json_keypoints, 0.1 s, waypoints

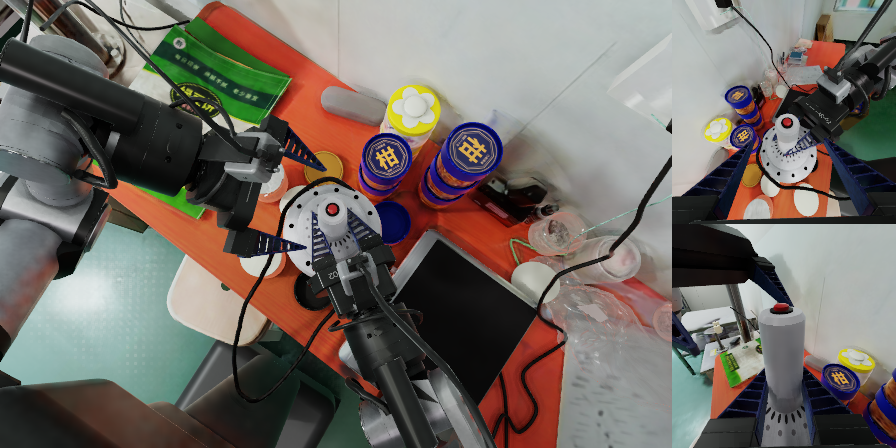R 394 15 315, 57 81 -11, 82 -57 0, 39. L 375 29 390, 26 -80 -54, -95 -30 0, 103. Camera 293 -59 885, 16 10 -98, 52 -85 0
{"right": {"points": [325.1, -82.8, 328.2, 369.3, 31.9, 315.3, 417.8, -2.1, 315.1]}, "left": {"points": [344.4, 125.3, 455.4, 316.3, 10.6, 390.1, 433.9, 48.0, 390.4]}}

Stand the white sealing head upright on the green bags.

{"right": {"points": [324.8, -82.7, 328.0, 385.2, 20.7, 315.3, 401.6, 9.2, 315.2]}, "left": {"points": [349.1, 109.3, 441.2, 336.9, -0.9, 376.1, 424.7, 27.9, 376.5]}}
